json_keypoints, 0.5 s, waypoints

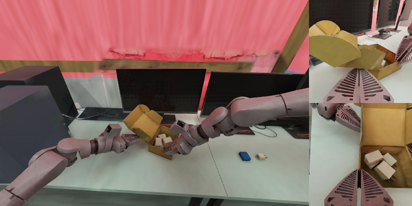R 456 -28 54, 22 53 -82, 92 -39 0, 6. L 529 118 70, 60 -67 -43, -75 -67 0, 0. Base. Camera 49 24 607, 84 2 -54, 3 -100 1
{"right": {"points": [429.1, -91.4, 152.2, 443.8, -23.0, 53.8, 467.5, -33.0, 53.8]}, "left": {"points": [456.8, 199.0, 121.3, 521.6, 111.5, 70.0, 536.6, 124.8, 70.1]}, "base": [0.0, 0.0, 0.000]}

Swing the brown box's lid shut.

{"right": {"points": [429.0, -91.2, 152.3, 445.6, -23.7, 53.9, 465.7, -32.1, 53.9]}, "left": {"points": [454.7, 194.5, 149.0, 519.5, 106.9, 97.6, 534.4, 120.2, 97.6]}, "base": [-0.1, 0.0, 0.000]}
